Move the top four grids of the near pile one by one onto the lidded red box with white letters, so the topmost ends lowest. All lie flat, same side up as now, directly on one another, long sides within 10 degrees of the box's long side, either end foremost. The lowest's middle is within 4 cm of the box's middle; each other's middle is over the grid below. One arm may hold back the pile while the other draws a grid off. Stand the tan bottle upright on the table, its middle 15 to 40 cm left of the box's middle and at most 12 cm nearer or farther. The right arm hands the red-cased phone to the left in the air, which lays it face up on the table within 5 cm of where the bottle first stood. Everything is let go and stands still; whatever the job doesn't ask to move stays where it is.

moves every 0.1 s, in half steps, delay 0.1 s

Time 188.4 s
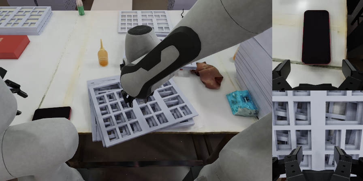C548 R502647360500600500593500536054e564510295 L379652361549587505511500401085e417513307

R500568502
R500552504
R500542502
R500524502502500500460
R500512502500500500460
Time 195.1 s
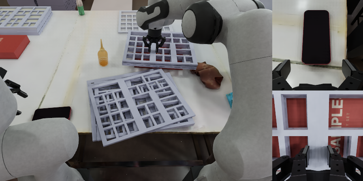C548 R526657469502600501600498492034e557554360 L379652361549587505511500401085e417513307

R496502500500500500516
R496502500500500500506
hold
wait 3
R497476488
R493450475
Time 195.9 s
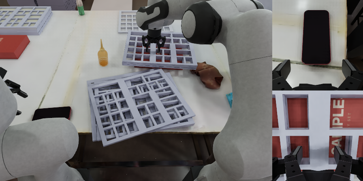C548 R525657469501600501600499492054e557553360 L379652361549587505511500401085e417513307

R490444450500498500500
R487460436498494500500
R488488430500492500500
R487492434502492500500
R488490432500492500500
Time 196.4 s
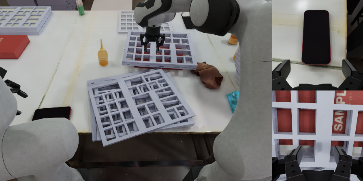C548 R522648456501600501600499497054e557540351 L379652361549587505511500401085e417513307

R486488430500492500500
R486494432500492500500
R486500430500492500500
R486500430500492500500
R488500432502492500500
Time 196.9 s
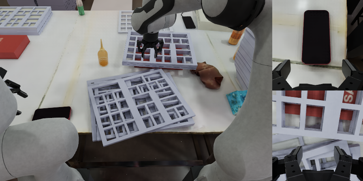C548 R517646438501600500600499504054e558529341 L379652361549587505511500401085e417513307

R488500430502492500500
R488500430500492502500
R486500432500492502500
R486500432500492500500
R486502430502492500500
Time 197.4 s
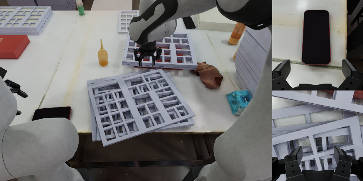C548 R513646421501600500599499512054e559522331 L379652361549587505511500401085e417513307

R486502430500492500500
R488502432500494500500
R488500432500494502500
R484500430502492502500
R486500428500492500500
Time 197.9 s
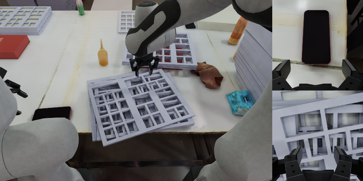C548 R509646403501600500598499519054e559517321 L379652361549587505511500401085e417513307

R486500432500492500500
R486500434500494502500
R488502432500494502500
R488502430500492500500
R484502430500492500500
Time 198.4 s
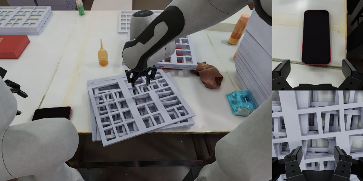C548 R505646386501600500597499526054e560513311 L379652361549587505511500401085e417513307

R486500430500492502500
R495500459
R496500467502498502500
R494502465500496500500
R491502453
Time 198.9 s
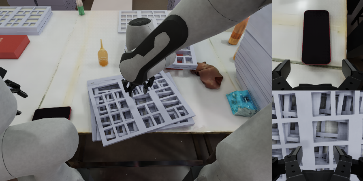C548 R501647373500600500595500531054e561511304 L379652361549587505511500401085e417513307

R495498471
R500498484500498500500
R498502482
R497502475500498502500
R496500479
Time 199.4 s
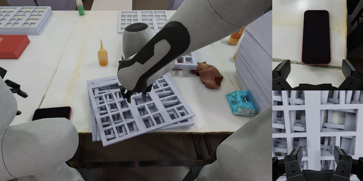C548 R500647366501600499594500534054e561511300 L379652361549587505511500401085e417513307

R502500484500498500500
R500500486
R498500484500498500500
R500500484
R501500488
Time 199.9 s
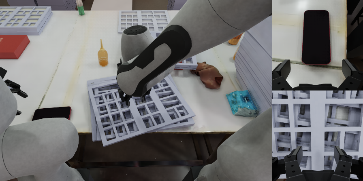C548 R499647362500600500594500535054e562510298 L379652361549587505511500401085e417513307

R502500496
hold
hold
R502524500
R502548498
R502570500
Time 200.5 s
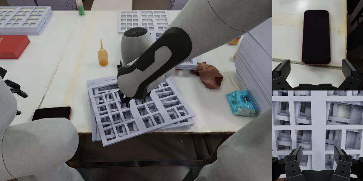C548 R499649361500600499594500535054e561511299 L379652361549587505511500401085e417513307

R502568502
R500552504
R500542502
R500522502502500500460
R502510502502498500460
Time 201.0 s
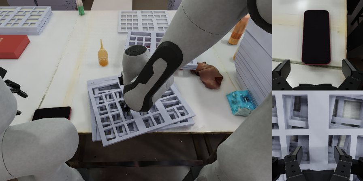C548 R499664361500600499594500535052e556514312 L379652361549587505511500401085e417513307

R500500500500498500460
R502500498500500500468
R502500498500500500478
R502500498500500500482
R501468494500500500482
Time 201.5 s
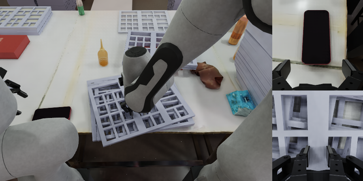C548 R499664361500600500593500536027e556514312 L379652361549587505511500401085e417513307

R501436490500500500482
R501406490
R503406494
R502452498
R500490500
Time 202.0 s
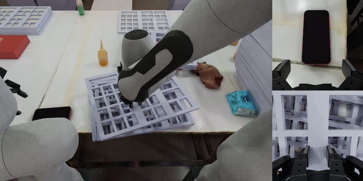C548 R499647360500600501593500536027e562510297 L379652361549587505511500401085e417513307

R500510498
hold
R502496502
hold
hold
